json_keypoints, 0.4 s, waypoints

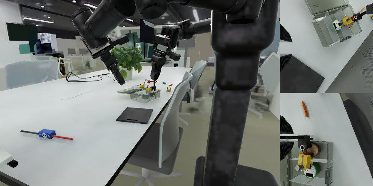R 383 -97 116, 24 -10 -97, 34 94 -1, 13. L 463 182 142, -25 -43 -87, -72 68 -13, 21. Camera 89 833 297, 38 -89 -28, -92 -39 -1
{"right": {"points": [354.4, -85.6, 232.0, 377.5, -112.9, 116.2, 389.0, -81.5, 115.9]}, "left": {"points": [493.1, 234.4, 245.6, 448.5, 196.3, 139.0, 478.0, 168.6, 144.3]}}

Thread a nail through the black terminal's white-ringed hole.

{"right": {"points": [347.9, -83.2, 256.0, 371.1, -110.4, 140.2, 382.7, -78.6, 140.0]}, "left": {"points": [494.2, 233.3, 245.7, 449.0, 195.7, 139.0, 479.2, 167.3, 144.4]}}
